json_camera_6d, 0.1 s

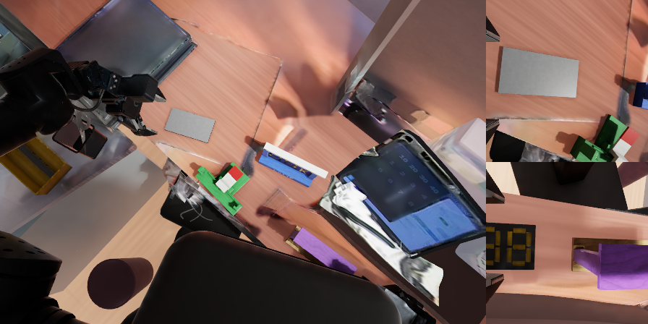R 290 312 749, -21 4 98, 59 -79 17, 71. L -208 -110 838, 49 27 83, -21 96 -19, 77. Camera 853, 0 -20 -98
{"right": {"position": [0.290, 0.312, 0.749], "rotation": [-0.778, -0.612, -0.143, 0.591, -0.790, 0.166], "gripper": 0.071}, "left": {"position": [-0.208, -0.110, 0.838], "rotation": [0.845, 0.084, -0.528, -0.211, 0.960, -0.185], "gripper": 0.077}}

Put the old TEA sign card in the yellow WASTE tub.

{"right": {"position": [0.290, 0.312, 0.749], "rotation": [-0.777, -0.612, -0.144, 0.591, -0.789, 0.167], "gripper": 0.072}, "left": {"position": [-0.208, -0.114, 0.839], "rotation": [0.845, 0.071, -0.530, -0.203, 0.960, -0.194], "gripper": 0.078}}
